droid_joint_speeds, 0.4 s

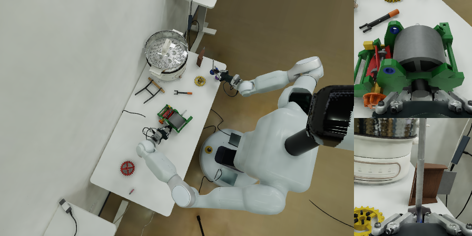R joints -98 31 16 103 51 18 41, 392 -503 78, 86 -36 -35, -33 -93 14, 9. L joints -1 -67 56 -44 -27 -17 69, 527 15 51, -22 -67 -71, -93 37 -7, 28. Camera 390 213 1336, 9 -21 -97, -93 -37 0

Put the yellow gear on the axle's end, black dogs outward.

[0.14, -0.12, -0.06, 0.31, -0.01, -0.95, 0.33, 1.00, 0.00, 0.00, 0.00, 0.00, 0.00, 0.00, 0.00, 1.00]
